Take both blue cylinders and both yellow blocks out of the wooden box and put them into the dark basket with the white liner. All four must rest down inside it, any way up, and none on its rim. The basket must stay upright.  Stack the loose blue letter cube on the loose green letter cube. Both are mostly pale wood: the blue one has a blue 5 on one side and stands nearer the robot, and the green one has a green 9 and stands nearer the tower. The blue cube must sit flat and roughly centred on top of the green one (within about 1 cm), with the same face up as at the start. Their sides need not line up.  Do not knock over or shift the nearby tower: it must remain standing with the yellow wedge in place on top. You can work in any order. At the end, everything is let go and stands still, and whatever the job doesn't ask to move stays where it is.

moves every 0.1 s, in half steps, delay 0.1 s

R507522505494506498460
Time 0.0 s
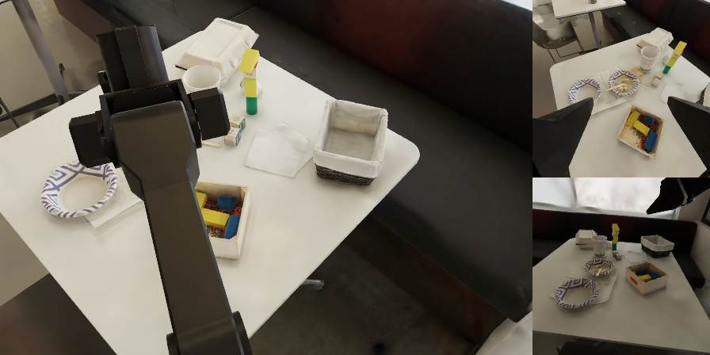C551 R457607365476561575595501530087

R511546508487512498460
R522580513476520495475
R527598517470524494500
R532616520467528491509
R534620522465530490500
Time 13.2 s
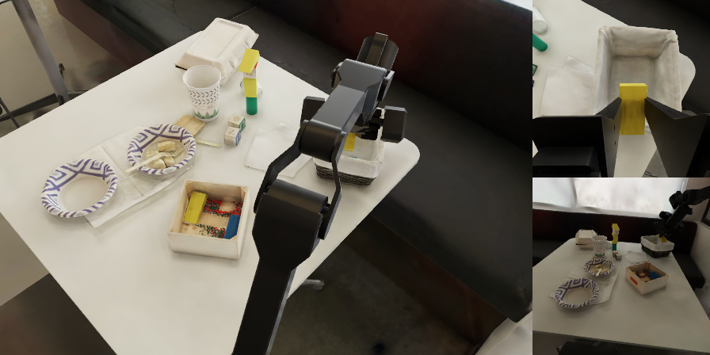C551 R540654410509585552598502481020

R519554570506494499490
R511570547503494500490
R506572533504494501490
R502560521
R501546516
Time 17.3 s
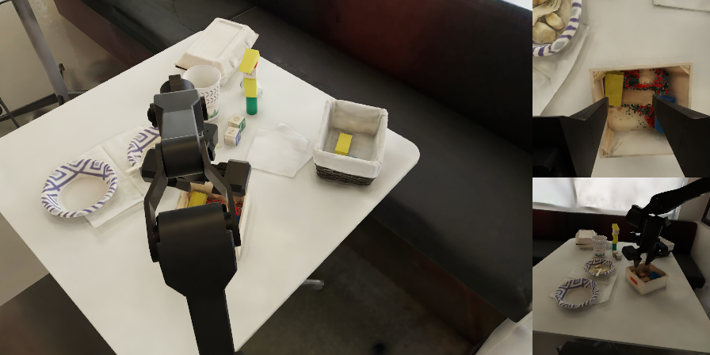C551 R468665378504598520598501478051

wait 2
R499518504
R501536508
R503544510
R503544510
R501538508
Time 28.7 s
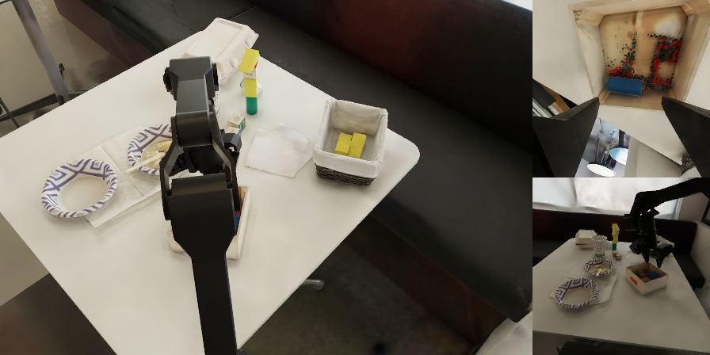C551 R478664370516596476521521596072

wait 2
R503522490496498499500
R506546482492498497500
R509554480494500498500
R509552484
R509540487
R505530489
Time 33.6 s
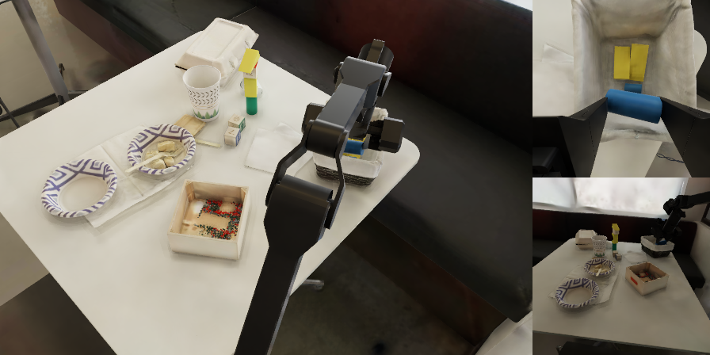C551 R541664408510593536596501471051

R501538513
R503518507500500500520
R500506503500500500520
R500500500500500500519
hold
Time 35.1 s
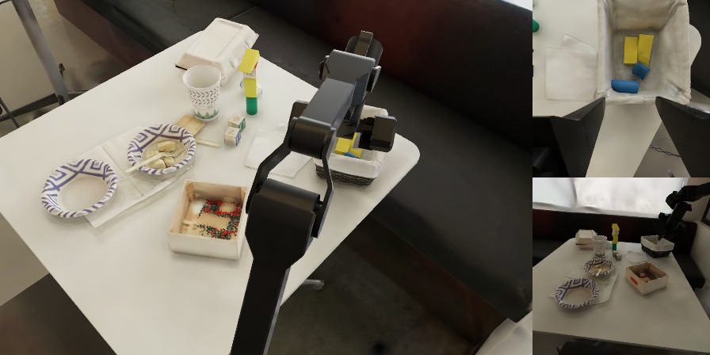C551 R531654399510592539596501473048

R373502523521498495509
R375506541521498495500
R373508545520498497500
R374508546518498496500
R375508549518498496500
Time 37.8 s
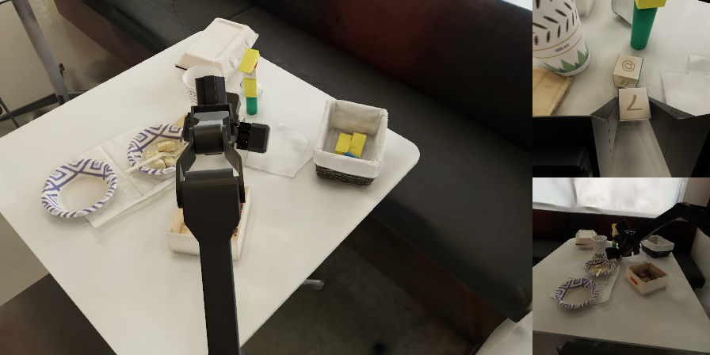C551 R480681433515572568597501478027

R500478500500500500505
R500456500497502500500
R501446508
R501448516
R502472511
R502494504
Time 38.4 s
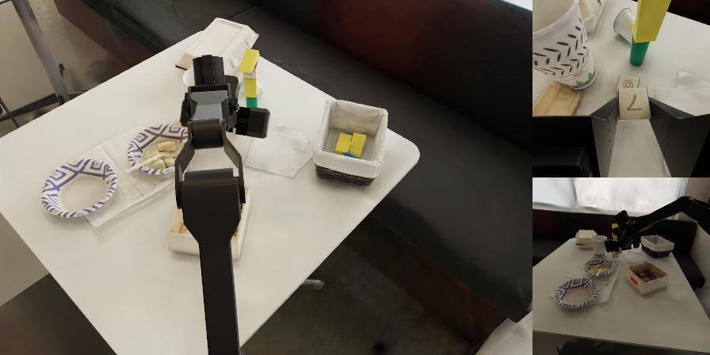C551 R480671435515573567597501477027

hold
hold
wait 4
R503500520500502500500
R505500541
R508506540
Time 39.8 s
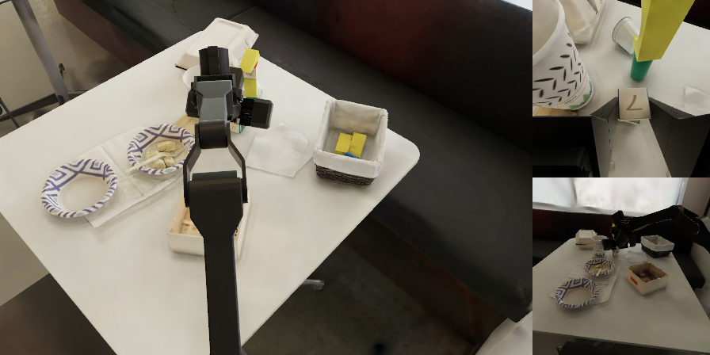C551 R482673443516573567597501476030

R501504498500500500511
hold
hold
hold
hold
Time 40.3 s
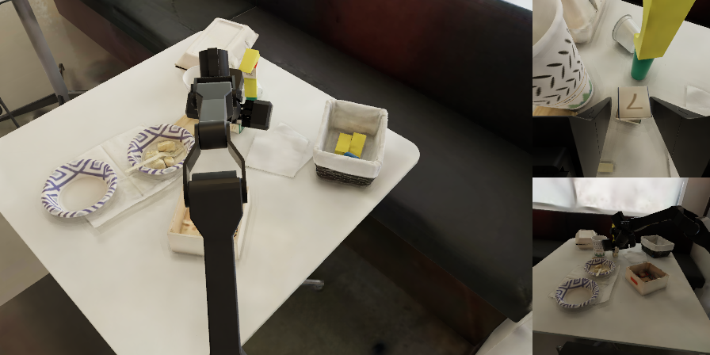C551 R482674443516573567597501476044

R497484483
R494468467
R491450454
R490442449
R485434438
R484424432
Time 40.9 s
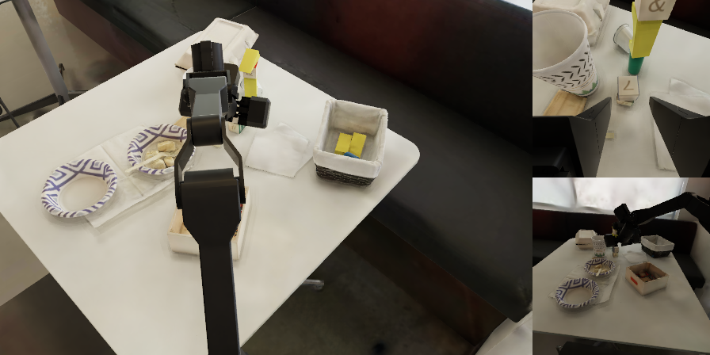C551 R480663434516573567597501476044

R486436441
R491448454
R495476477
R497492493
hold
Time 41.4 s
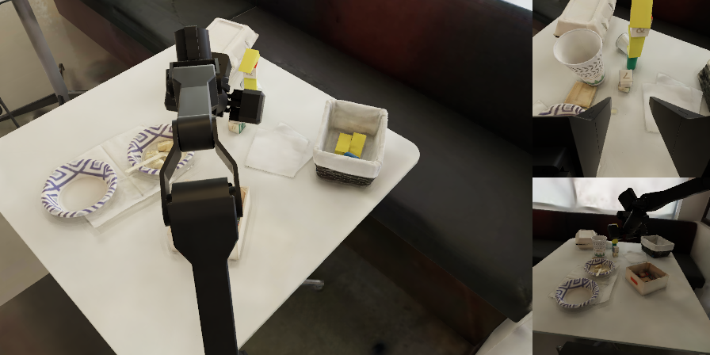C551 R477650423516572567597501476044

hold
hold
hold
hold
hold
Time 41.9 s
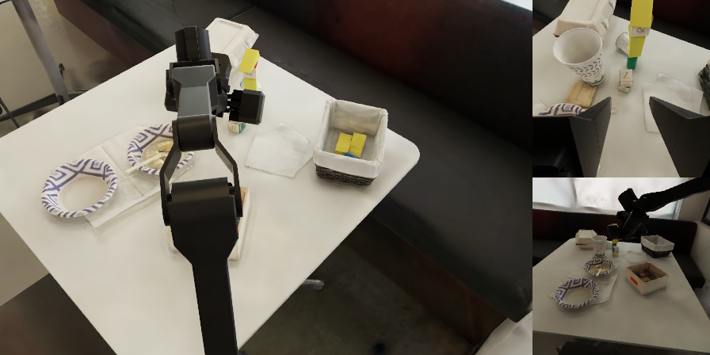C551 R477651423516572567597501476044

hold
hold
hold
hold
hold
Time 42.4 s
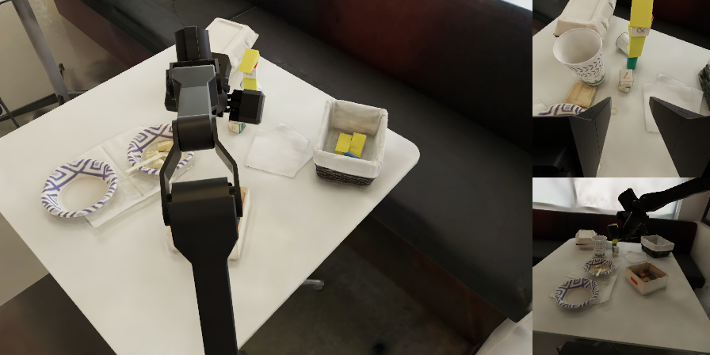C551 R477651423516572567597501476044

hold
hold
hold
hold
hold
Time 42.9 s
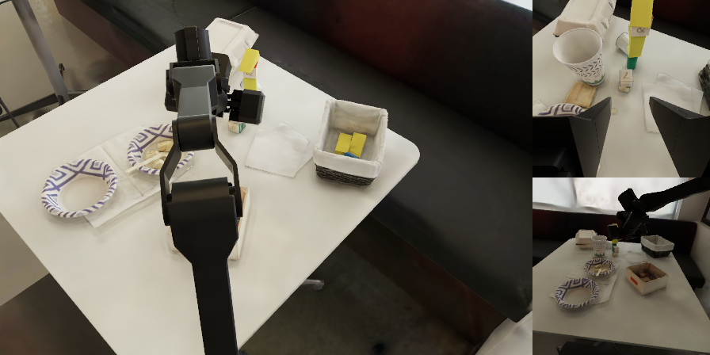C551 R477651423516572567597501476044

done
